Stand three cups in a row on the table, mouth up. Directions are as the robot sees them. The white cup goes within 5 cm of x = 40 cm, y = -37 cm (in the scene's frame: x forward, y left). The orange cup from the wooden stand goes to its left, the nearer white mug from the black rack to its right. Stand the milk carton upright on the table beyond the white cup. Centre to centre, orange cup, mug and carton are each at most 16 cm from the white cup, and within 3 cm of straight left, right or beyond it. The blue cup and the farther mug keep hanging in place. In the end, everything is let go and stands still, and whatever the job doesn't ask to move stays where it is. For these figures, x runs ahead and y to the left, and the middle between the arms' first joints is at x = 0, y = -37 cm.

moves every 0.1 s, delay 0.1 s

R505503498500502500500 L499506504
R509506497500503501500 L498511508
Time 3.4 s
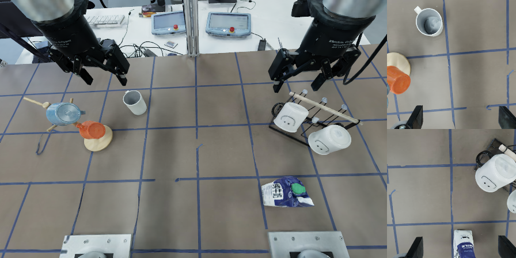C566 R558583316502600491600498501087 L441581323499600497600501493088

R524516493501508501500 L496528521500499500490
R536524489502511502500 L493543532501498501490
R553535483503517503500 L490560546501497501479
R566544479504521504500 L487574556501496501479
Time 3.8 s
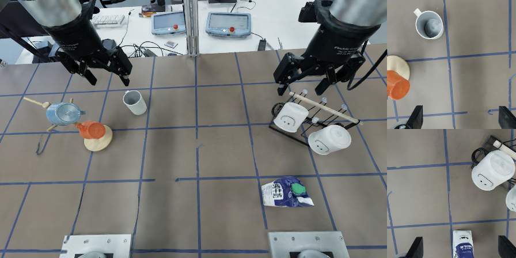C566 R564588314500600491600500495087 L440588328498600498600501494080

R576551476504525505500 L486583562501495501477
R582555474505527505500 L485589566501495501479
R584558472505528505500 L485590566501495501479
R586559472505528505500 L485589566501495501480
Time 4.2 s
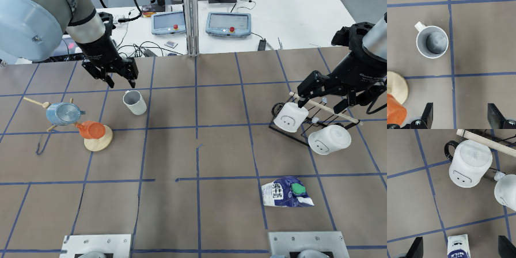C566 R583600308494600495596504474087 L437608343498600498600502498059

R583557472504527505500 L486580559501496501483
R580554473504526505500 L488571553501496501485
R570547477504523504500 L490554541501497501490
R561541480503520503500 L493540531501498501492
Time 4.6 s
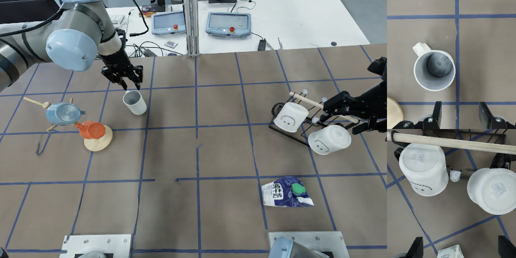C566 R603614302490599500588509453087 L434627357497600499600503502043

R546531485503515503500 L495526520
R534523488502511502500 L497515512
R522514492501507501500 L498508507
R513508495501504501500 L499503504
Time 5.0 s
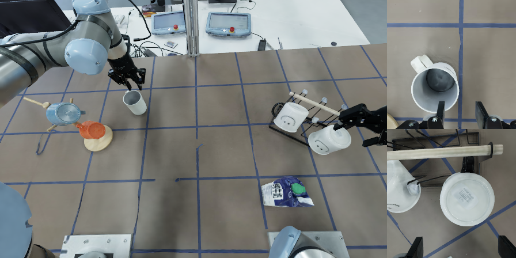C566 R613621299488599504581512443087 L433633361496600499600504503039

R507504498 L499501502
R503502499
hold
hold
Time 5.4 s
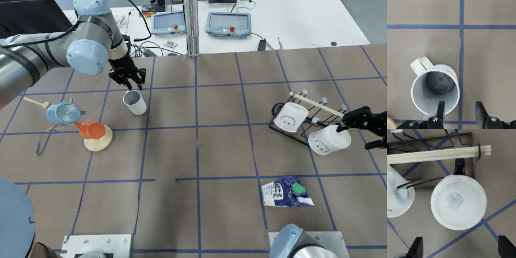C566 R615622298487599504580513442087 L432634362496600499600504503039

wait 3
R499506500 L500503501500496500500
R499512501 L500507502500493500500
R497525501499500499500 L499518505500482500500
R496536502 L498529508500473500500
R496542502 L498540509500469500500
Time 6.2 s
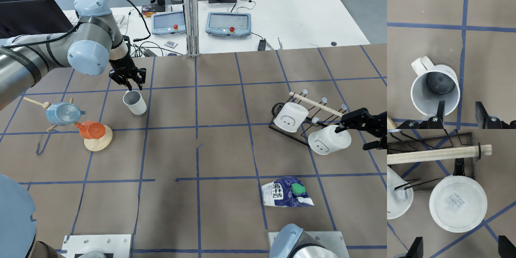C566 R615626298488599505580513442087 L432636363496600499599504512039

R496545503 L497547509500467500500
R497541503 L498551506500475500500
R498536504 L499552504500482500500
R498529503 L499545502500490500500
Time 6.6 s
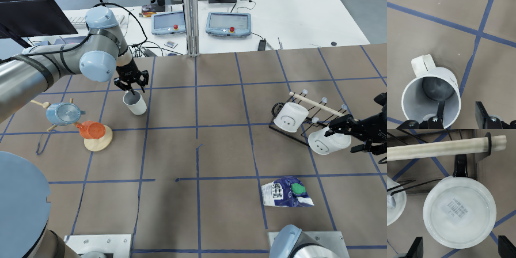C566 R614636299488599504580512442087 L432646365497600499593504536039

R499524503 L500538500499495500500
R499516502 L500526500
R499511501 L500517499
R500507501499500500460 L500510499500499500461
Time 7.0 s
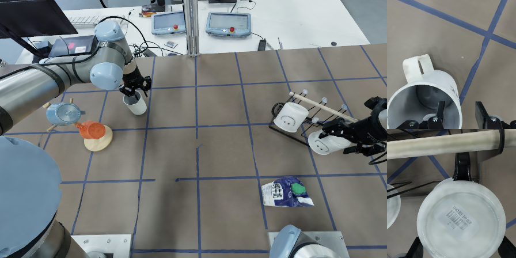C566 R614641300488599504580512442087 L432654365497600498592504540039

R500505500499500500460 L500507499500500500461
R500503500499500500460 L500505499500500500461
R500502500 L500503499
R499498500500499500460 L500502499500500500475
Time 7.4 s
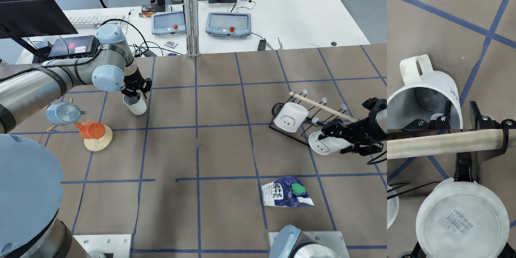C566 R614642300488599504580512442079 L432656365497600498592504540010

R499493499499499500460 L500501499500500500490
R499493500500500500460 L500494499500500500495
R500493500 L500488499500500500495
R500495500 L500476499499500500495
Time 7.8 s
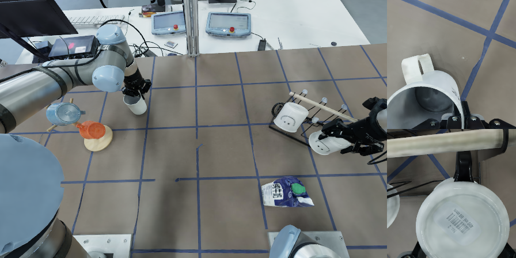C566 R614640299488599503581512442079 L431656365497600498592504540005

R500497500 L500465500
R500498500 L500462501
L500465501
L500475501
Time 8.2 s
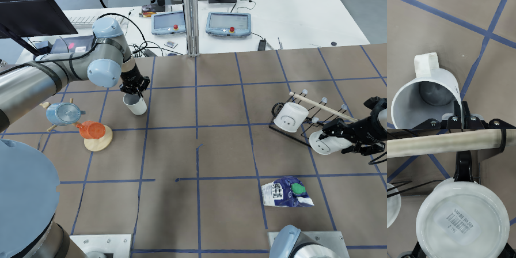C566 R614640299488599504580512442079 L431649365497600497592504540004

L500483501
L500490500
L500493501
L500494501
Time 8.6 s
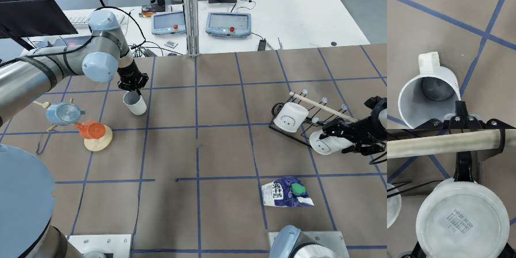C566 R614640299488599504580512442079 L431646365497600497592504540000

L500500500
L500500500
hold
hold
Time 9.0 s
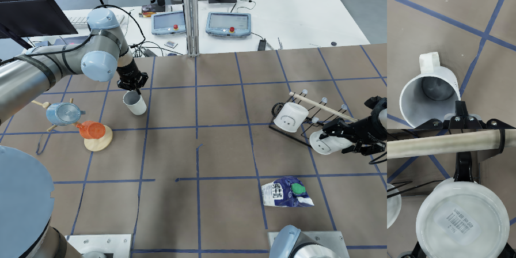C566 R614640299488599504580512442079 L431645365497600498592504540000

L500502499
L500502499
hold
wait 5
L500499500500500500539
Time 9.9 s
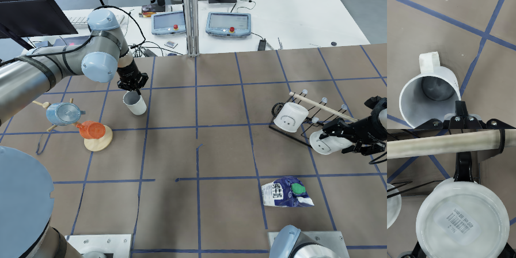C566 R614640300488599504580512442079 L431645365497600498592504540000

L500499500500500500539
L500499500500500500539
L500499500500500500539
L500504501500500500525
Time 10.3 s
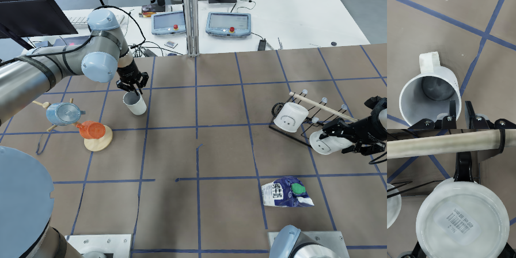C566 R614640299488599504580512442079 L431645365497600498592504540030

L500509502500500500510
L500521502
L500533502
L500535500
